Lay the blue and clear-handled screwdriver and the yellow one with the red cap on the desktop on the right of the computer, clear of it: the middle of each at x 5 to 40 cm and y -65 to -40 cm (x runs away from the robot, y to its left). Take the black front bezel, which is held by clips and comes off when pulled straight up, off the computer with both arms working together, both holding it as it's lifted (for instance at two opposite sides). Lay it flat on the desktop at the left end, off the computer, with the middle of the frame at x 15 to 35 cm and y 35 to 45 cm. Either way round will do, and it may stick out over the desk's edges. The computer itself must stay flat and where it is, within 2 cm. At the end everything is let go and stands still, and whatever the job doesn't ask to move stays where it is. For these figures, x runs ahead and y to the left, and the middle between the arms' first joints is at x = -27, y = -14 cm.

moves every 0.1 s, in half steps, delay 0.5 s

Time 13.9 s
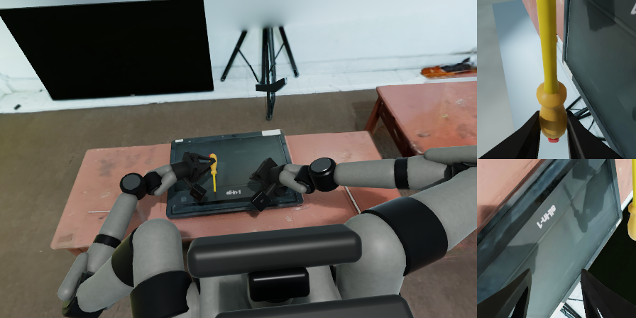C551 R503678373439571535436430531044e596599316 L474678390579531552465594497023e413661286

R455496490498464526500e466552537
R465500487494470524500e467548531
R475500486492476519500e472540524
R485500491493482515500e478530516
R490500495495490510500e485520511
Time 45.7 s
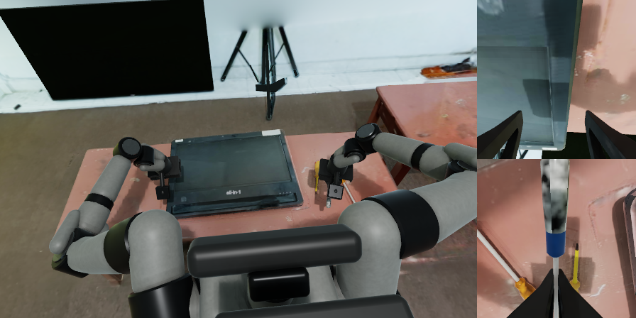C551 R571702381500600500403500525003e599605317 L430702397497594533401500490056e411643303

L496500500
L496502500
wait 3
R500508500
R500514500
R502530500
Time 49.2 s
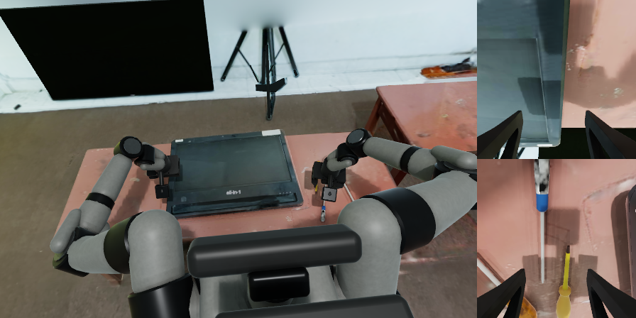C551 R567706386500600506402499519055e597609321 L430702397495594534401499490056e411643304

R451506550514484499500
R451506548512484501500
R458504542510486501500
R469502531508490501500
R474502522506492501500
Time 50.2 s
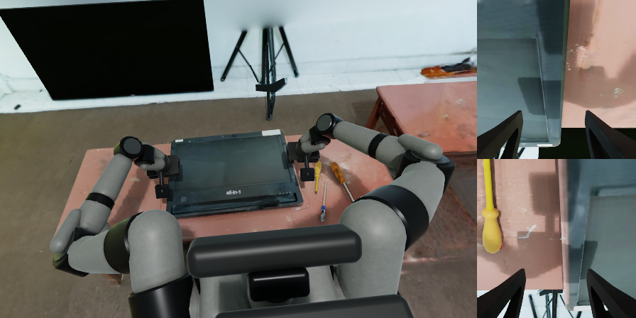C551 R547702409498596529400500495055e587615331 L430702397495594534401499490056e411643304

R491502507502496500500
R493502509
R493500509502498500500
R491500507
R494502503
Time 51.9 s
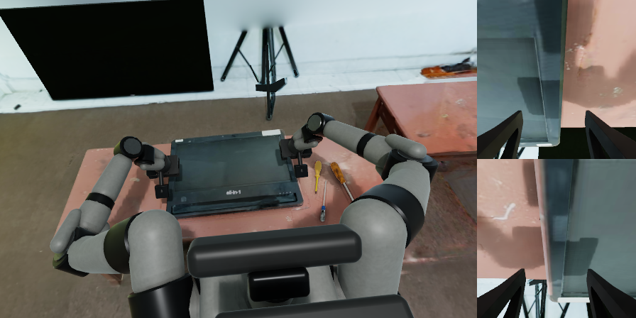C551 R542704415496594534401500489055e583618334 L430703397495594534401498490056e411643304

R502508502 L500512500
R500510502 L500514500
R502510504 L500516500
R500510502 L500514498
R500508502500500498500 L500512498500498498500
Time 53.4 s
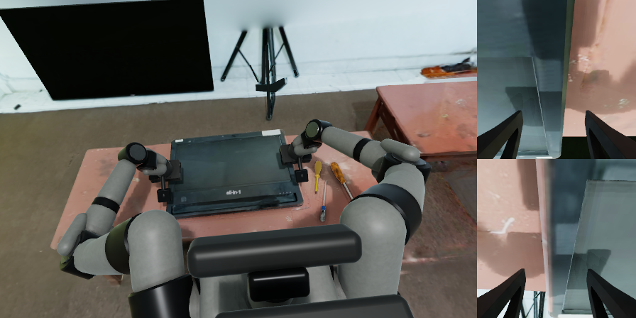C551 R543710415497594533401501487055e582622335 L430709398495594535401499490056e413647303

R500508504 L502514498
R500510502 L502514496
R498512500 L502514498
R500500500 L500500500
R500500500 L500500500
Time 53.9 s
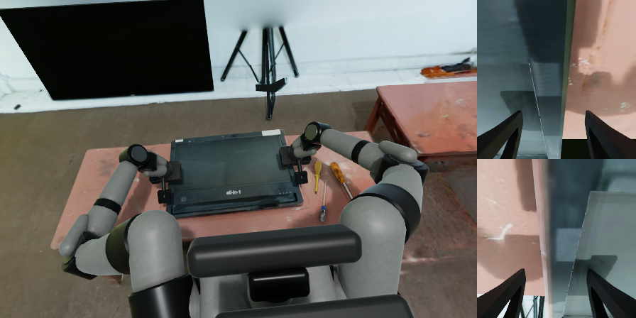C551 R543712415496594533401501487055e581623335 L430711398495594535401499490056e414648304

hold
hold
R502502500500500500460 L500502498500500500460
R502502500500500500460 L500500498500500500460
R500500500500500500460 L500500500500500500460
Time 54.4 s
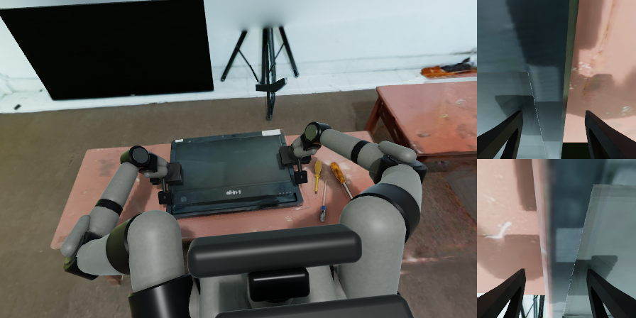C551 R543712415496594534401501487055e581623335 L430712398496594535401499489056e414648304

R502500500500500500475 L498500500500500502476
R502500500500500500475 L498502500500500502476
R502500500500500498475 L498502500500500502476
L496500500
L496502498
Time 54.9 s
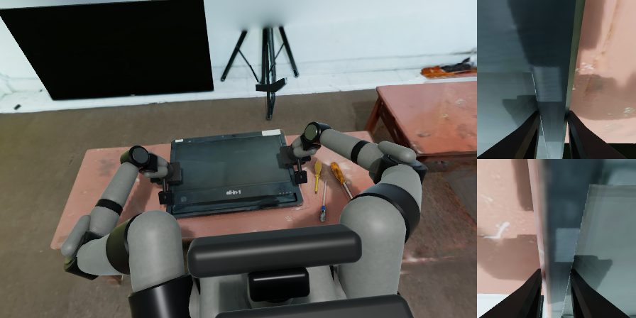C551 R542712415496594534401500487026e581623336 L430713398496594535401500490025e414648304

L496502498
hold
R502498500 L498496500
R502494502 L498492502
R499490506 L497490506
R501484512 L497484512
R501480516 L495480514
R500476518 L496476518
R498470522 L498470522
R496464526 L498464524
R495456528 L498456526506500501490
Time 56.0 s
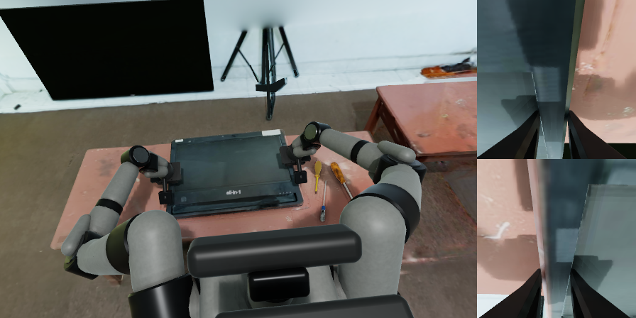C551 R542712415496594533401501487026e581623336 L430713398496594534401499490025e414648304

R495448530506500503490 L496450526506500501490
R493442528508500503490 L494442526508500501490
R496438526508500503490 L494440524510500501490
R496432520510500501490 L494432518510500503490
R493430509506500503490 L491420513508500503490
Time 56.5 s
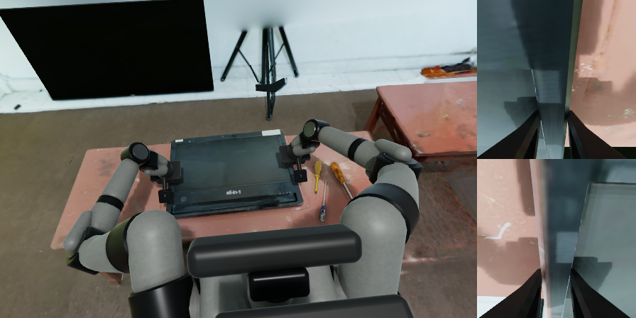C551 R542712415497595530401501487026e579622337 L430712398496595531401499490025e415647306

R481440492 L476436494
R470454479 L468452479
R453472470502498500490 L452468472502500502490
R443484467 L441480466
R437492464 L435490462e470472457
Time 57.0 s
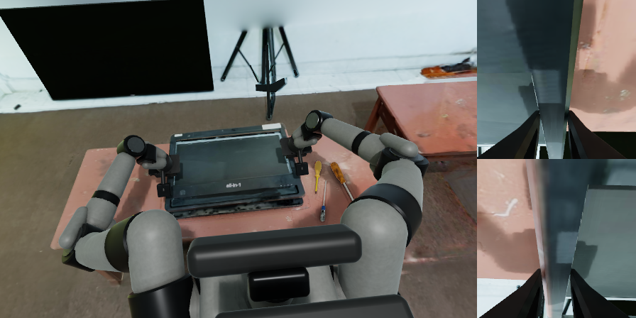C551 R542701418497594533401501487025e581618336 L430701400496594534401499490025e413643305

R437494462 L433492462502502502490e472470457
R437492466 L431490464
R437488468504498502490 L433492466
R437488468 L433494464
R435490466 L435494464
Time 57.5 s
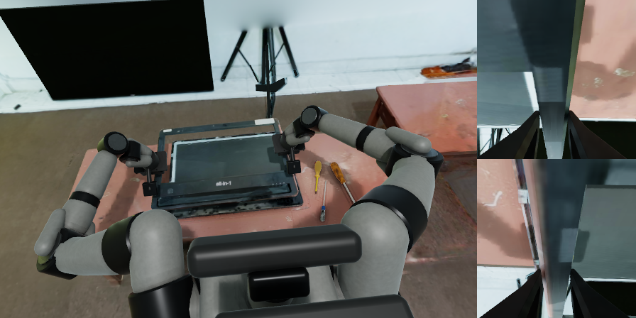C551 R532695411497594534401501488025e583613334 L420696393496594534401500489025e406637299

R461490482 L460494478
R465490485 L464494481
R463488483 L463494483
R460490480 L456492480
R475492492 L471494487
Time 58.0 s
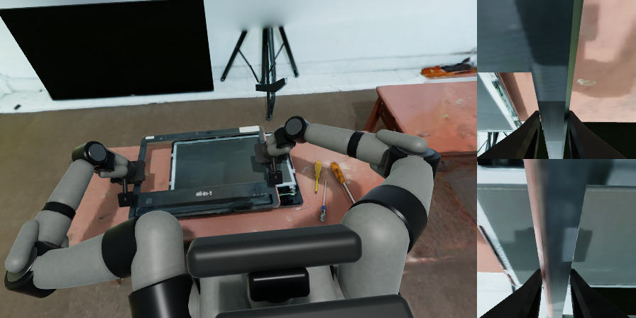C551 R515695401496594535401500488025e582614335 L403694383496594535401500490025e401631290

R476490494 L477494492504498502490
R477490492 L477494492
R477492490 L475494492
R481492492 L480492494
R482492494 L482490496
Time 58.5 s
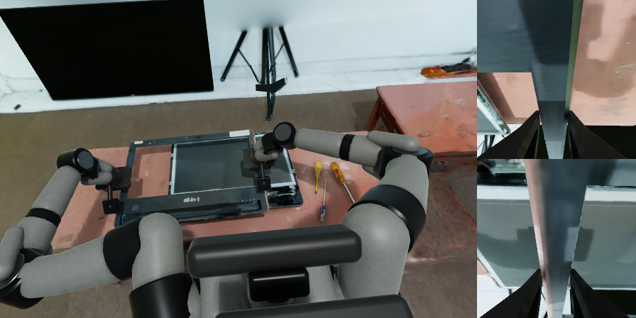C551 R508694397496594535401500488025e580614336 L396694379496594535401500490025e399627285

R486492497 L484490499
R488494497 L486492501
R488494495 L486494499
R488494495502500500490 L484492499
R488494497 L484490499
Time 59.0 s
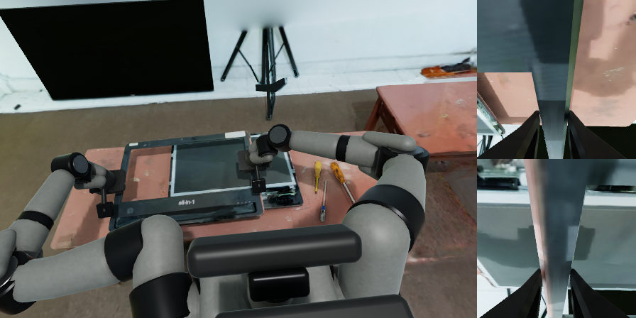C551 R505694395496594535401500487025e579615336 L393694377496593536401500489025e398624283

R490492499 L488492501
R496492502 L492492503
R496494502 L494494503
R496494502 L493492505
R496494502 L493492505
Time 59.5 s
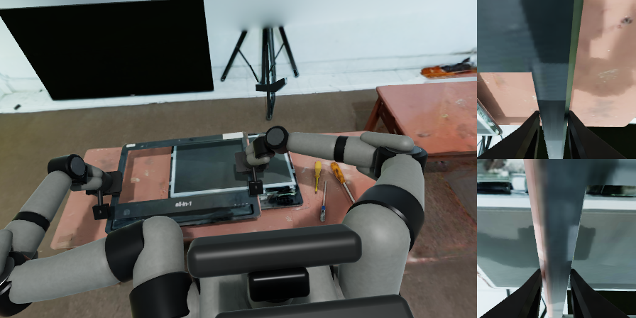C551 R503694394496594535401501488025e578615337 L391694375496593535401500489025e398623282

R498494502 L494494503
R498496502 L494494503
R498496500 L496494504
L496496504
L496496502
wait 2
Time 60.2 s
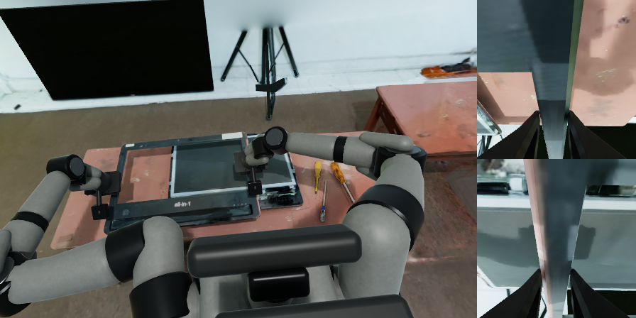C551 R502693394496593536401500488025e578615337 L390693376496593536401500490025e398622282

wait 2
R498500500500498500532
R498500500500498500532
R500500500500500500527
R502502502500502500507 L516502501501502494490
L518502502501502494490
L514502499
L508502501
R500488500 L508502501
R500474500
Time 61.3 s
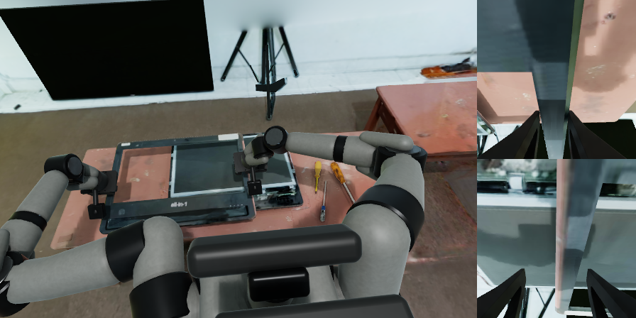C551 R502693394496593535401501487055e578615337 L388693376493593536401497489025e398622282

R507448493 L502500496498498500490
R515430487 L503500494498496500490
R517442492 L500502496
R521448486 L495504493500490502490
R527446472 L493504489502482502490
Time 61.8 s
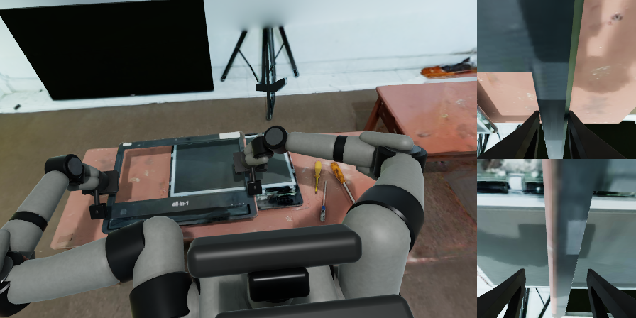C551 R502692393496593535401500487055e579613336 L389693376495593536401499489025e398622282

R524450476 L493502487500484502490
R522464484 L490504479498478504490
R518474484 L492508475498466502490
R511486489 L491510465496462504490
R508496497 L485504468497460506490
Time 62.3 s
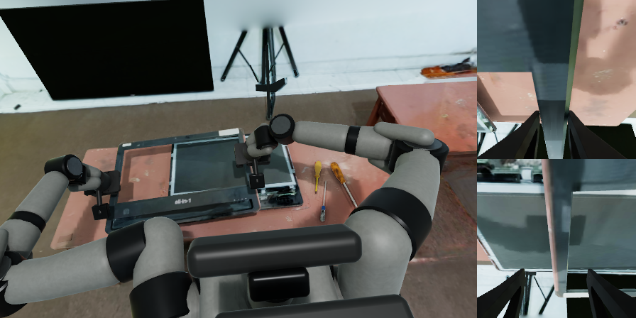C551 R504677389495593536401499487055e583605333 L390694375494593537402501481025e398618282

R504500498 L490496475500462504490
R504500498 L488492479502462504490
R504502498 L490496477502460502490
L492500475500460502490
L492502473498460502490
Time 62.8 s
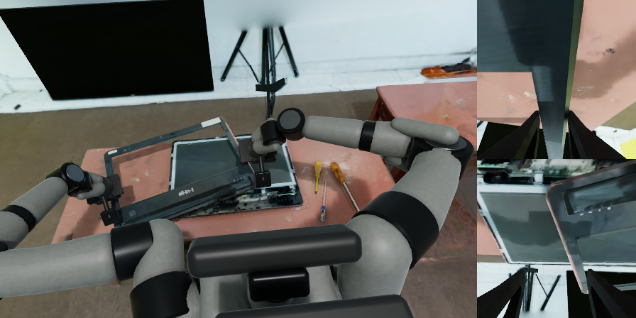C551 R507671386495593536401500487055e586600329 L390696368484594532411500455025e399604281

L494502473498462502490
L494500473500462502490
L492498475500460502490
L492500473500460502490
L494500473500462502490
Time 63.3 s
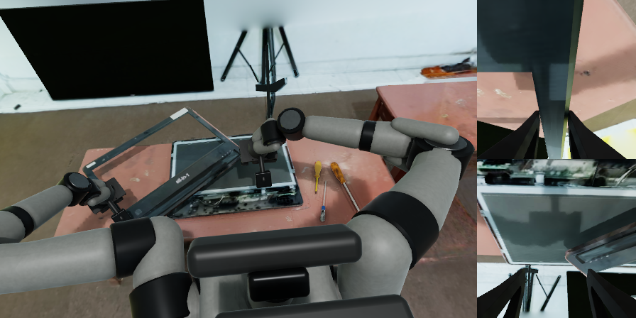C551 R508671386496593536401500487055e586600329 L389697362474593524432500426025e401596279

L497502472498462502490
L495502471498460502490
L494502473500460502490
L500504474500462500490
L500504474500462500490
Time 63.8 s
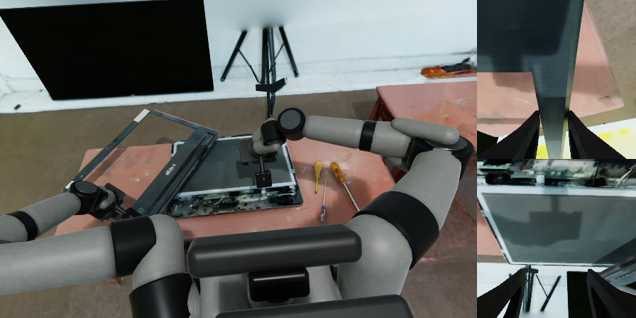C551 R508671386496593536401501487055e586600329 L389698355467593514462501407025e402595278

L498502474500460502490
L498506476500464502490
L500510478500466500490
L502524480498472500490
L499534484498478500490
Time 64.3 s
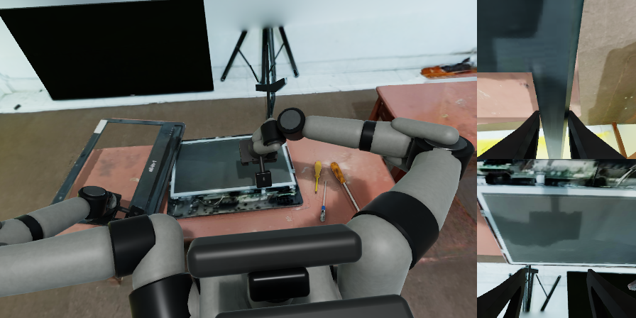C551 R508671386496593536401501487055e586600329 L388699348463593501497500400025e402596277

L499550490498488500490
L491558493500492502490
L492536497
L492530501
L487530507
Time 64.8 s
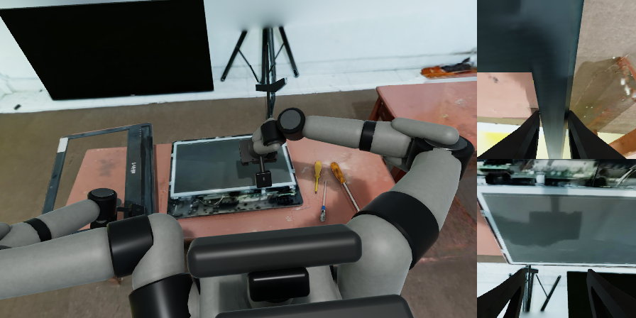C551 R508671386496593536401501487055e586600329 L389703343465593491525500403025e400602278

L487532505
L494530499
L490522503
L486516505
L487512505
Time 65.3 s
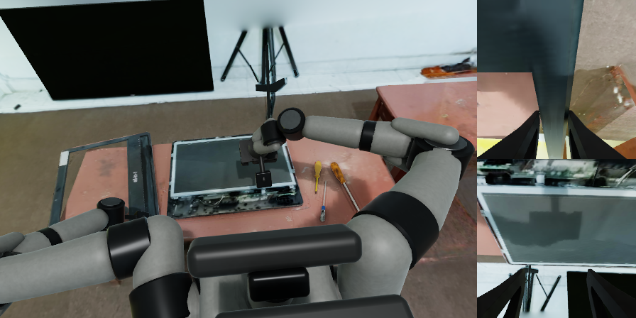C551 R508671386496593536401501487055e586600329 L389714342466593490528500404025e399612279

L490508503
L490506501e503502506
L488506501e503502506
L489502509
L491504505
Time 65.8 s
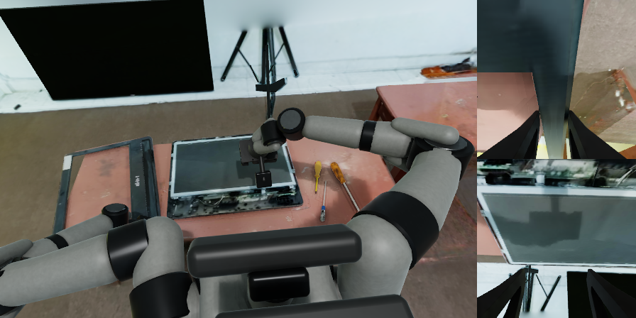C551 R508671386496593536401501487055e586600329 L389720341466594490528499404025e399618279

L490504501
L490504499
L490504499
L490502499
L490502499
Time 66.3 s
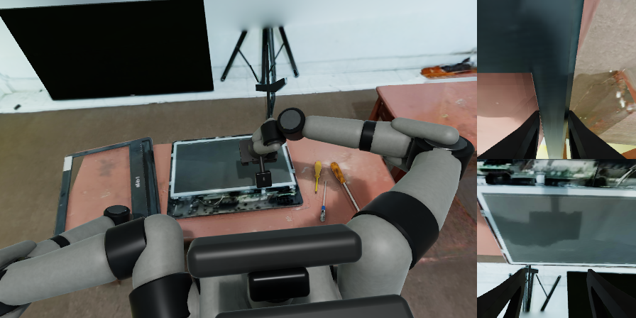C551 R508671386496593536401501487055e586600329 L389722342466593490528500404025e399619280

L492502499
L492502499
L494500497
L494500497
L496502498
L498502498
hold
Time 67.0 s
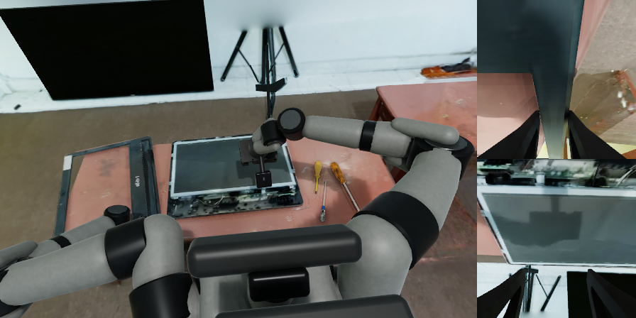C551 R508671386496593536401501487055e586600329 L388723342465593490528501404025e399620280

hold
hold
L502502498498500500526
L502500498498500500526
L502500498500500498522
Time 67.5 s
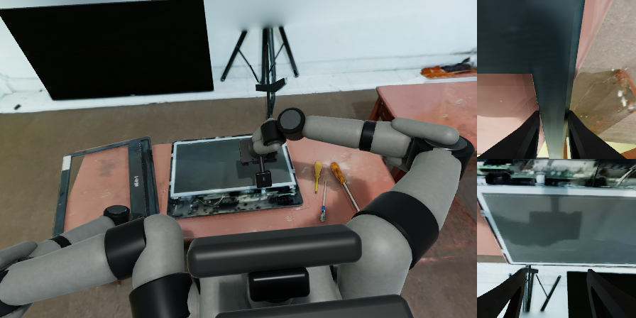C551 R508671386496593536401501487055e586600329 L388723342465593490528501404025e399620280

L504502498500500498505
L504502500
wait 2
L502494500
L502488500
L504472500
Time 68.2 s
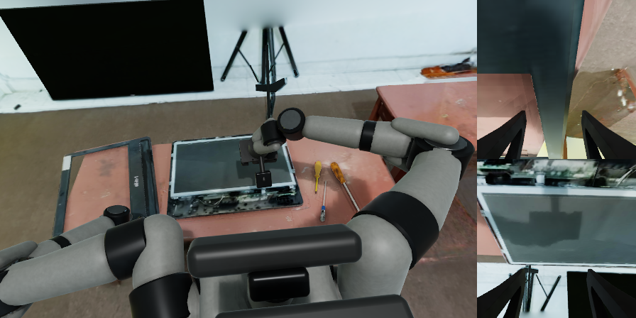C551 R508671386496593536401501487055e586600329 L387723342464593490528501404050e399619280

L506458503
L509438507
L512428503
L516430499
L514436497
L513456495
L506470497
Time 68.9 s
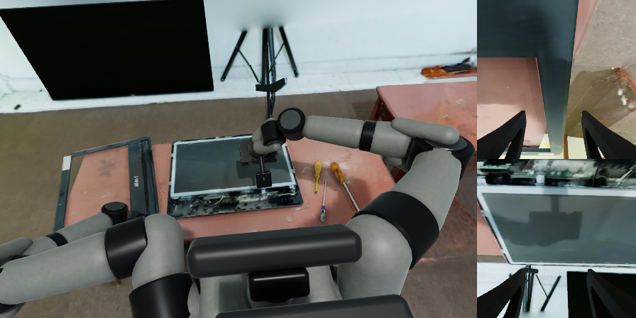C551 R508671386496593536401501487055e586600329 L389715343465593491527501404050e399614279

L503486494
L501494494
L501498494
L501498494
L501498494
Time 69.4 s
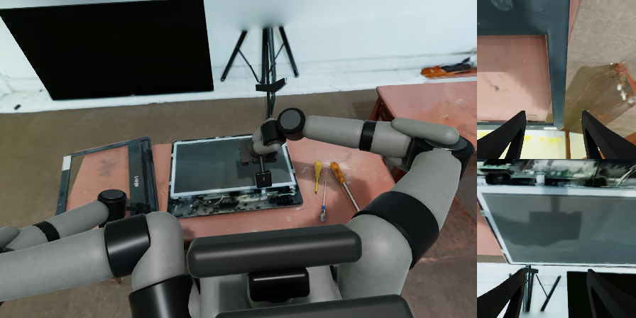C551 R508671386496593536401501487055e586600329 L392702344464593492526502404050e400605278

L501498494
L500498496
hold
hold
hold
hold
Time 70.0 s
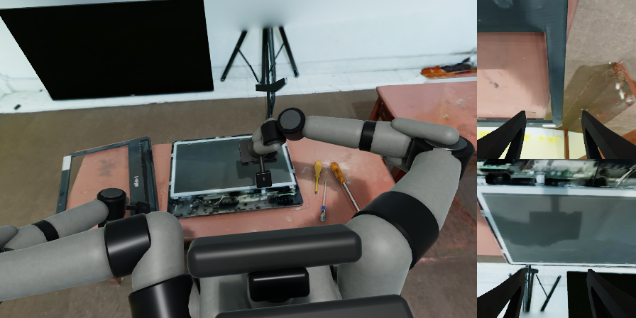C551 R508671386496593536401501487055e586600329 L392702344464593491527501404050e400604278

hold
hold
hold
hold
hold
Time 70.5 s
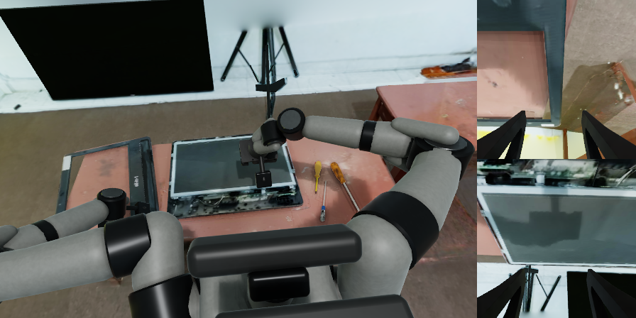C551 R508671386496593536401501487055e586600329 L392701343464593491528501404050e400603278

hold
hold
hold
hold
hold
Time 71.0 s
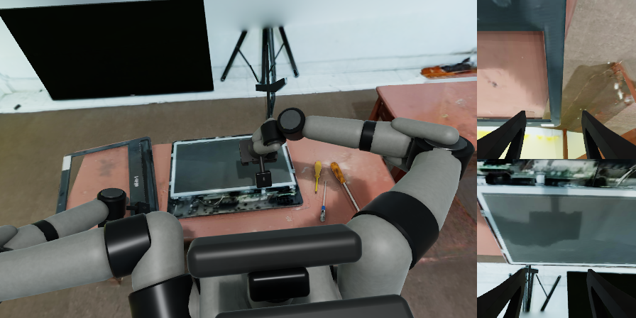C551 R508671386496593536401501487055e586600329 L393701343464593491528501404050e400603278

done
